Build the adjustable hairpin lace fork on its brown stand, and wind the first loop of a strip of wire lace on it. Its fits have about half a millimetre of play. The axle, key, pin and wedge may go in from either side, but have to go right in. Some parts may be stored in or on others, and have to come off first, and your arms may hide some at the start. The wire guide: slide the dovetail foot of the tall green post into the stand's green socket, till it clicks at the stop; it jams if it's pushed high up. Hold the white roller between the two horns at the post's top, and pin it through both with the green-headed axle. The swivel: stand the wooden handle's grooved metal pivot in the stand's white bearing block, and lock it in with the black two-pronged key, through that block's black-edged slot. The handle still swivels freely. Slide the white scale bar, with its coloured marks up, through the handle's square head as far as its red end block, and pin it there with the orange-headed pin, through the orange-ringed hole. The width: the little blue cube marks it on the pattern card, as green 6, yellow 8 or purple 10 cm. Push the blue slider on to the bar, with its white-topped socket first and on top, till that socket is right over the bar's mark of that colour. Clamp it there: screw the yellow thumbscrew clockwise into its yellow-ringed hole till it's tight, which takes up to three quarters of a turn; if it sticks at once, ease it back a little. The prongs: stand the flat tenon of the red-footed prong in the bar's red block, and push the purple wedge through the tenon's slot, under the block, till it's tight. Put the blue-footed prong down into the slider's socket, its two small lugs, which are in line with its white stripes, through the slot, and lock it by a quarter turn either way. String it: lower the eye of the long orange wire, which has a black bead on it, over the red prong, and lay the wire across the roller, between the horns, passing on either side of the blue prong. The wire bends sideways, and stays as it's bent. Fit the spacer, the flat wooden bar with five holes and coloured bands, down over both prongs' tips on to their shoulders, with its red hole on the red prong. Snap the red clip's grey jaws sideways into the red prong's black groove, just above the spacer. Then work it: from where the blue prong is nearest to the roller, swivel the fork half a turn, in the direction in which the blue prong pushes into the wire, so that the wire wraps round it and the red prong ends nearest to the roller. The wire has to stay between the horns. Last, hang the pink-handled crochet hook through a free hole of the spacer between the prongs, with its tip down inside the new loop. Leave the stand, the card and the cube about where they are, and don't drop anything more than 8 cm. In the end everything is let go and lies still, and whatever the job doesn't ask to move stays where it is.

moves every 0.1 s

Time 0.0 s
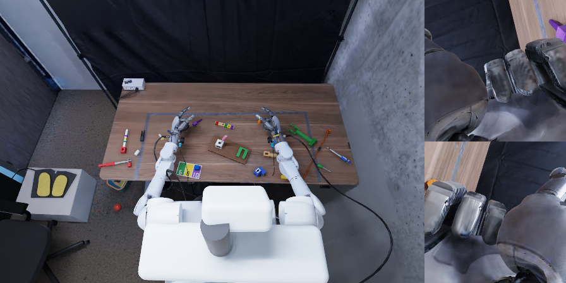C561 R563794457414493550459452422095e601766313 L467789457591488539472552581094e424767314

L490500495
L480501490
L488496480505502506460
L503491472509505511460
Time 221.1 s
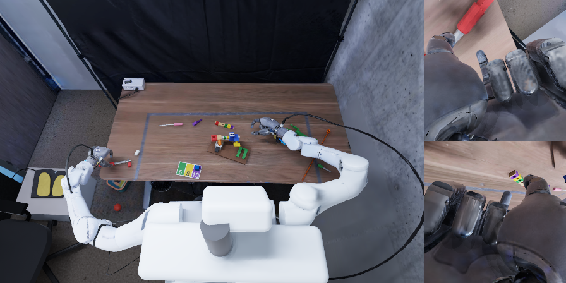C561 R553803435438578503494500400029e631716335 L348814394483599502477494597039e388733287

R490493482495498510500
R492491482496498510500
R490485478495497513500
R493490482496498510500
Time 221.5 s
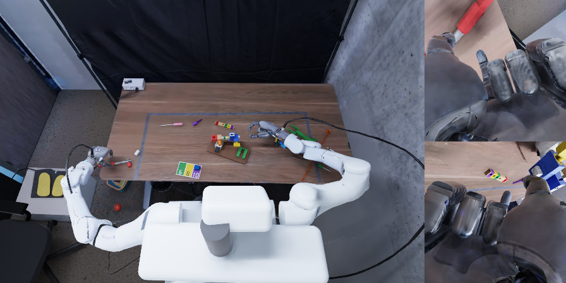C561 R548797427426567496498493400029e632717332 L348814394483599502477494597039e388733287

R494489482497498509500
R493482476497497512500
R495486479497497510500
R497487479498497510500
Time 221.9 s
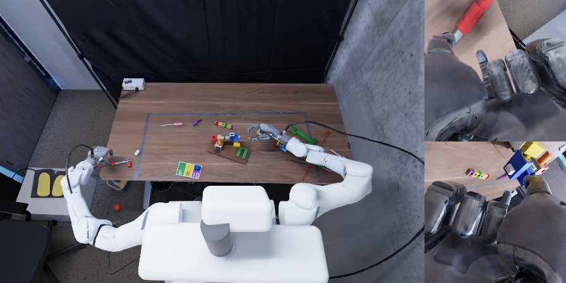C561 R545790419417555491504490401029e633717329 L348814394483599502477494597039e388733287

R497481476498497512500
R499485479498498510500
R500484479499498510500
R500481478500497511500
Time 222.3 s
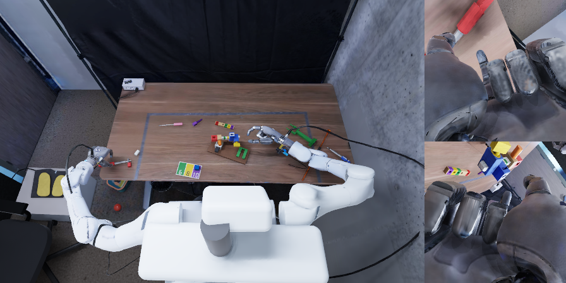C561 R545782410409540487509490401029e634718326 L348814394483599502477494597039e388733287

R502484480500497510500
R502493488499499505500
R503495490499499503500
R502492490500499504500
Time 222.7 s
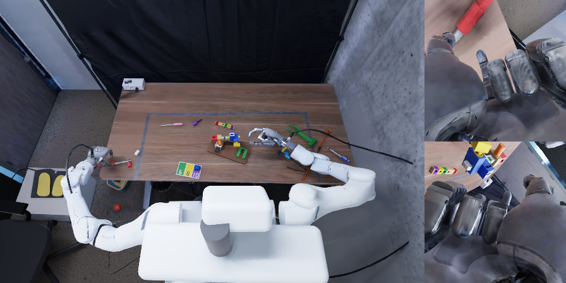C561 R545777406407533485512491401029e635718324 L348814394483599502477494597039e388733287

R502492490501499504500
R502495492
R502497493500500502500
R501496494
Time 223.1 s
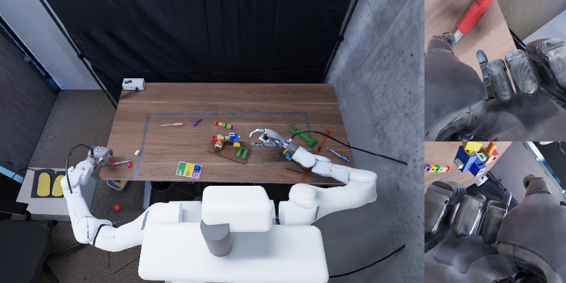C561 R546774402406529485514493401029e635718323 L348814394483599502477494597039e388733287

R501497494500499502500
R501496495
R501497495500499502500
R500498496
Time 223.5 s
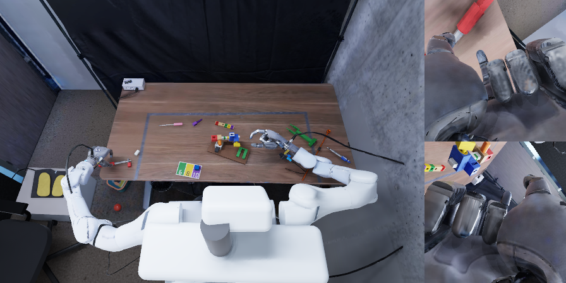C561 R546772400405526484515494401029e636718322 L348814394483599502477494597039e388733287

hold
hold
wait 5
L498511501500500500493
L496519502499501500493
